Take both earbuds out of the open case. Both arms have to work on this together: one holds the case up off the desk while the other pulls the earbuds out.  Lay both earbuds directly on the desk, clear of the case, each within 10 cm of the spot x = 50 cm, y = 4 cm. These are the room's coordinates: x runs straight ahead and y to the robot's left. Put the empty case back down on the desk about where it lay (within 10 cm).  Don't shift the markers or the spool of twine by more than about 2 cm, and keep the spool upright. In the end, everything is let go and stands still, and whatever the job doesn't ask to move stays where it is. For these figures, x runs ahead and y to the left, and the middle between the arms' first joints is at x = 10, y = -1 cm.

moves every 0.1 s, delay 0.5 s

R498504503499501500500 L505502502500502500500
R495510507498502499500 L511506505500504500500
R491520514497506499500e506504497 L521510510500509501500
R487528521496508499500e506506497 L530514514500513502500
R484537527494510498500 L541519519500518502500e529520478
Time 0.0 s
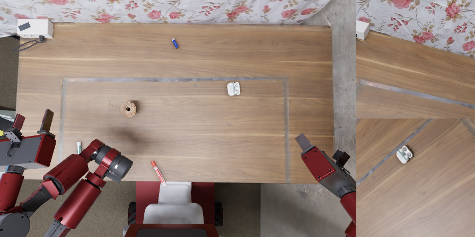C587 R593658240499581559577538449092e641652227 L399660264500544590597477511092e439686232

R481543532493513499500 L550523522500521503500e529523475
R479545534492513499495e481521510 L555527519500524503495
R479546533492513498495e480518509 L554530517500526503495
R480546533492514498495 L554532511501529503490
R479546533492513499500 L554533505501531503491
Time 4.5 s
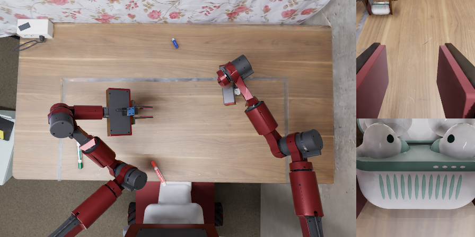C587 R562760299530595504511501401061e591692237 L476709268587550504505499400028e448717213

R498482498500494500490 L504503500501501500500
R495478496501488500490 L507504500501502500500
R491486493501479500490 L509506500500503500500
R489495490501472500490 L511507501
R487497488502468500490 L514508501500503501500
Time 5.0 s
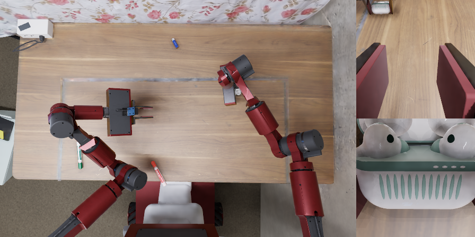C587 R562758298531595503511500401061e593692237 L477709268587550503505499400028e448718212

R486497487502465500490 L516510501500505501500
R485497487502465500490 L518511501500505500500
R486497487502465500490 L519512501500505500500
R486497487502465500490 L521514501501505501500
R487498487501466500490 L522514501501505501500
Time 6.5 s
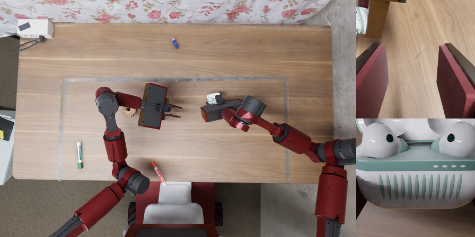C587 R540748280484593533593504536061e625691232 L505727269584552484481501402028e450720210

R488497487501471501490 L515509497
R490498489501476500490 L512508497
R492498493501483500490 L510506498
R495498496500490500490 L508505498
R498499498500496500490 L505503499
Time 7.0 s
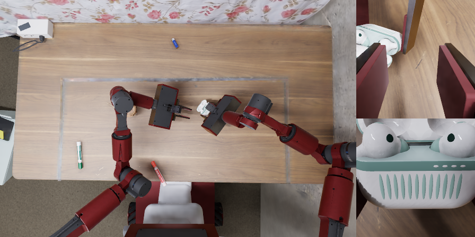C587 R531746271465592517545501589061e629691231 L515733268583553481478501403028e452720208

L503502499
hold
hold
hold
hold
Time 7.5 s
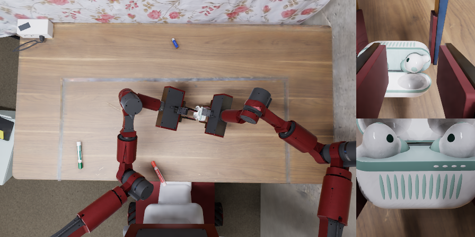C587 R529746269462592509524500597061e628691231 L519736267583553481478501403028e454720206

L504505499
L507510497
L509509497500500500493
L510507498500500500493
L509506498500500500494
L507505498500500500495
L503502499500500500481
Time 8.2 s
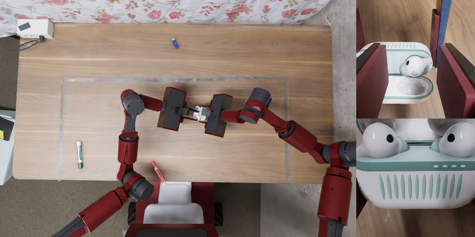C587 R529746269462592509524500597061e628691231 L521738266583553481478501403028e454721205

L501500500500500500482
L501500499500500500487
L500501499500500500487
L500500500500500500487e496503501
L496497501
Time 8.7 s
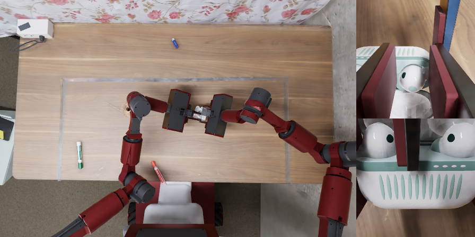C587 R529746269462592510524500597061e628691231 L525741265583553482478501403013e455722203

L491495502
L488493503
L487492503
L480488504
R503502499 L472485506
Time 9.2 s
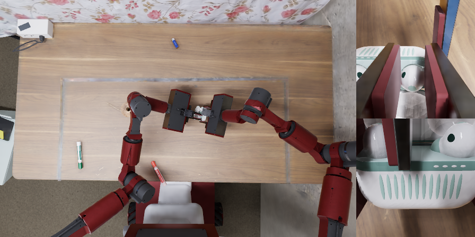C587 R529746269462592510525500597061e628691231 L524740265583553482478502403013e455722204

R506504499 L463490507501504503490
L459494508502508505490
L463503497503510506490
L468511484504511507490
L471520467504514508490
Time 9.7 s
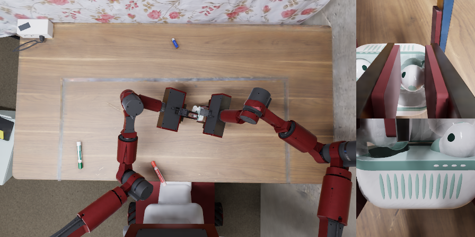C587 R529745269462592510524499597061e627690231 L513735267582554481476501403013e450722208

L474525455504516509490
L475526455504516509490
L477525458503515509490
L483523468502511507490
L489519479502507504490
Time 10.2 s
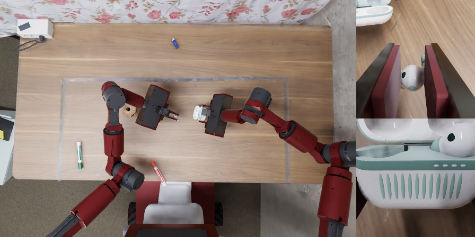C587 R529745269462592510524499597061e628690231 L496738261571564469458503410013e443723212

L494519489501503502490
L498518497
L499514500
L500510500
L500505500
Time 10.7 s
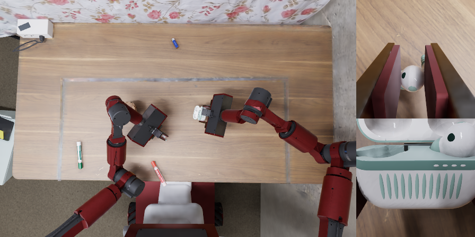C587 R529745269462592510524499597061e628690231 L485751241552575459437501423013e442733205

hold
hold
hold
L500501500499500500515
L500500500499500500515
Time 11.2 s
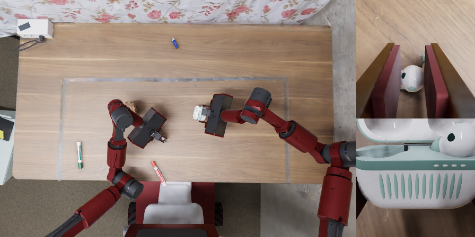C587 R529745269462592510524499597061e628690231 L485756241552575459437502422013e440736202

L500493500500500500505
L500486500
L505478510499497499500
L509473519499495497500
L515473534498491494500
L520475547496487492500
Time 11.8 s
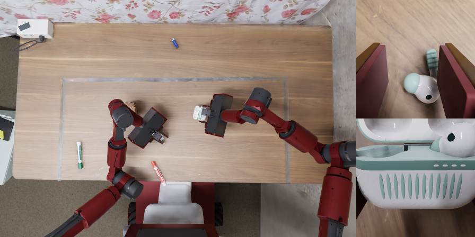C587 R529745269462592510524499597061e628690231 L485757241552575458437500423028e440735204

L522474552496486492500
L523473553497486492500
L522476547497487492500
L521479541497488493500
L529486523497489494500
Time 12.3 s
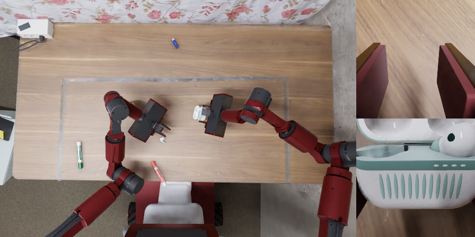C587 R529745269462592510524499597061e628690231 L491744255563569464448502414028e441726211

L538493505497490494500
L540504495498494495500
L537513492498497498500
L526512494
L516509495
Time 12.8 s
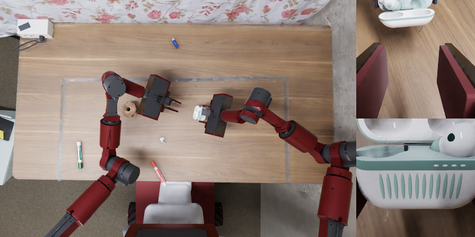C587 R529745269462592510524499597061e628690231 L507732277580556478473502404028e442715218

L507505498
L502501500
hold
hold
hold
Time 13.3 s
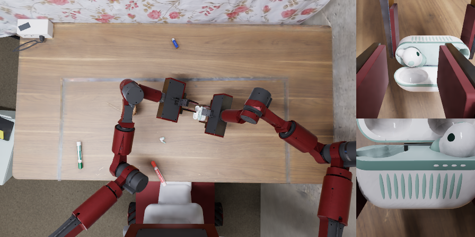C587 R529745269462592510524499597061e628690231 L520736275583553481477501403028e449716214

L504502499499501499500
L509503500498502498500
L510504499499501498493
L510505498500500499493
L509506498500500500493
L507504498500500500495
L504502499500500500481
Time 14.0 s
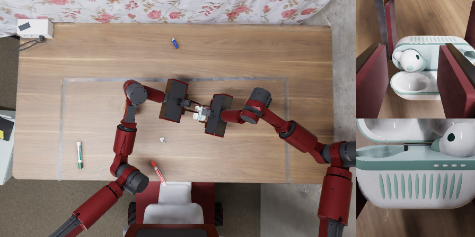C587 R529745269462592510524499597061e628690231 L523738274583552479476500403028e449716213

L501500500500500500482
L500500500500500500487
L500500500500500500487
L500500500500500500487
L496497501
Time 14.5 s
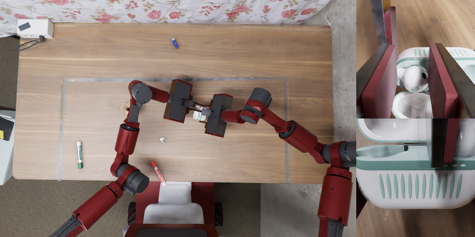C587 R529746269462592510525500597061e628690231 L527740274583551479476500403013e449715213

L491495502
L488493502
L487492503
L479489505
R502502500 L472486507
R510505503 L463490509501504503490
R510502507 L459495509502507505490
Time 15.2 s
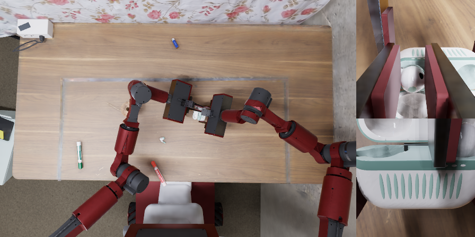C587 R527744269460591510523499597061e628690231 L525738273583551478475499403013e448715214

R521503517499500498490 L465503497503509506490
R530505524 L473511484504511507490
R538506531499501498490 L478519467505513508490
R545507535499501497490 L480526454505515509490
R547507536499501496490 L482529451504516510490
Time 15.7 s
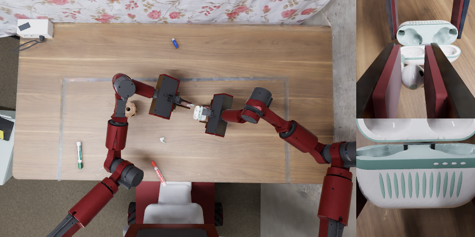C587 R530745270462592510524499597061e629690231 L508733278580555476470500404013e443715218

R545507536499501497490 L483526454504515510490
R539506532499501498490 L488523466503510507490
R534506527499501498490 L492521476502507504490
R520512517 L496519488501504502490
R510519508 L499519496
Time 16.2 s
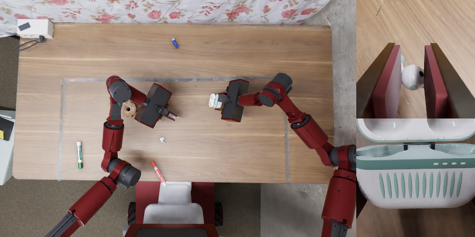C587 R554750288467594508523500597061e634689229 L494745258559571461444502417013e440722215

R503517503 L500514499
R501514500 L500510500
R500511499 L500505500
R500509500
R500505500
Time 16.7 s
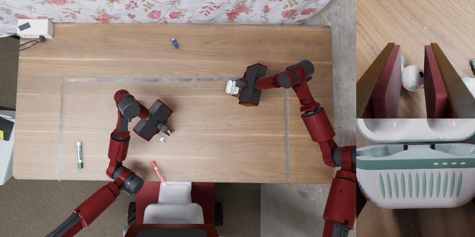C587 R567755299469595508525500597061e634689229 L491755249552575459437501423013e441729209

hold
hold
hold
R500500500500500499516 L499501500500500500515
R500500500500500499517 L499500500500500500515
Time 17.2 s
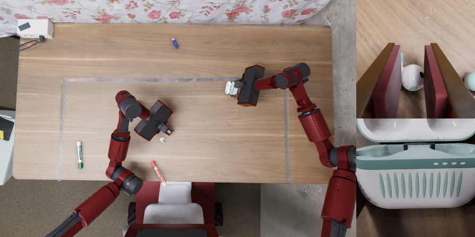C587 R567759299469595508525500597061e634692228 L492756249552575459436502423012e441730208

R500494500500500500509 L498495501499500500505
R501490500 L497491502
R504479499 L494480505
R505469499 L491470507
R505466500 L491467508
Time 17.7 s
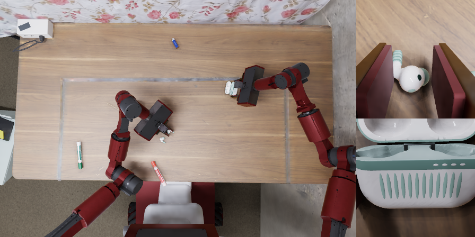C587 R567760298470595508524500597078e634691228 L491757249552575459437502423028e440730209

R506466499 L491467509
R504475499 L493477506
R503485500 L496486504
R501493500 L498493502
hold
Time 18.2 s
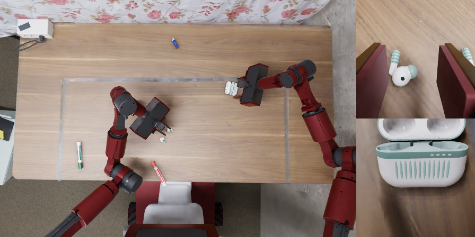C587 R569749298470595507524500597078e635687229 L487746251551575458437500423028e440725213

hold
hold
hold
hold
hold
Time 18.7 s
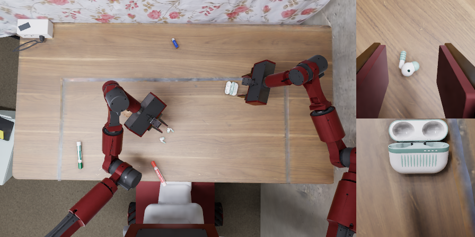C587 R570741298470595508524500597078e636682229 L486738254551575459437501423028e440720216

hold
hold
hold
hold
hold
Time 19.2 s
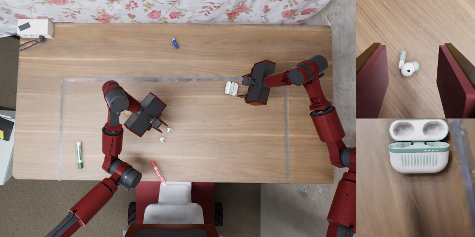C587 R570741298470595507524500597078e636682229 L486738254551575458437501423028e440720216

hold
hold
hold
hold
hold
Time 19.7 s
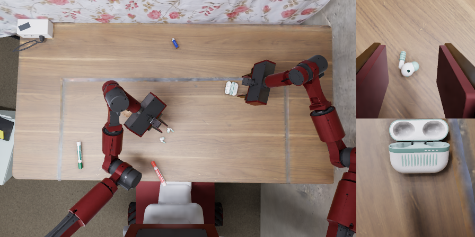C587 R570741298470595507524500597078e636682229 L486738254551575458437501423028e440720216

done
